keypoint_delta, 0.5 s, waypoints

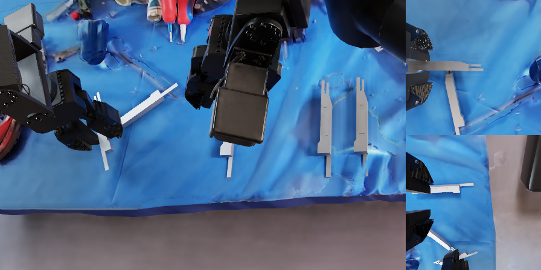R -207 598 344, -49 87 5, -86 -49 16, 24. L -430 665 364, -4 100 6, 96 2 27, 16. Camera 708, -33 84 43, 93 36 0

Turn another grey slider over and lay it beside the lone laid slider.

R480431505412448519434412522 L500500500484500495515501504
